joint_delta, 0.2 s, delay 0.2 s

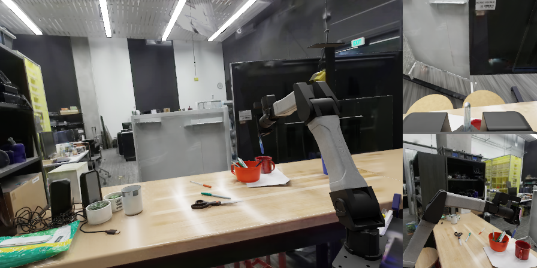R joints -36 119 105 -6 0 1, 499 -358 213, 77 -54 -34, -58 -81 -1, 8. Camera -109 558 359, 76 -64 -11, -65 -76 -8

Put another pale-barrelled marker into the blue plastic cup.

R447487473541496512494
